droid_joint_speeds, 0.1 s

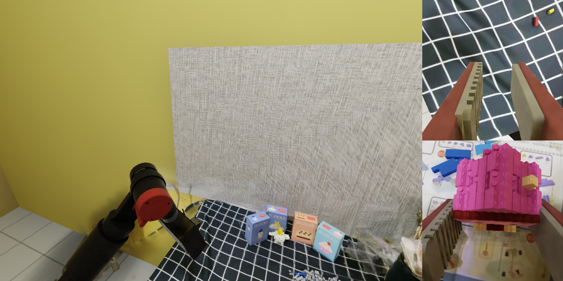R joints 86 -91 -100 -138 -14 101 13, 322 -293 55, 56 -11 -82, -18 -98 1, 41. L joints -132 -111 137 -97 -19 118 -16, 490 55 181, 24 -25 -94, -73 -68 0, 17. Torso joints 480. Base. Camera 95 1 663, 92 0 -38, 0 -100 0

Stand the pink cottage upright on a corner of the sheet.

[-0.05, 0.04, -0.02, 0.05, 0.02, -0.09, 0.06, 1.00, 0.00, 0.00, 0.00, 0.00, 0.00, 0.00, 0.00, 0.79, 0.000, 0.000, 0.000, 0.00]
